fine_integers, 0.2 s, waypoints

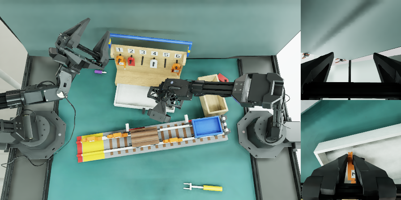R 140 -57 22, 0 -1 -100, 37 93 -1, 7. L 214 164 469, 76 -52 39, 1 62 79, 66. Camera -198 26 1035, 33 -2 -94, -1 -100 1
13967,-5697,2161,5989,30791,-98,678,21440,16391,46883,8540,8080,3830,6576

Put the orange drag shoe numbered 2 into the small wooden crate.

13982,-5695,4809,5988,30789,-81,0,21443,16418,46886,8540,8082,3837,6711
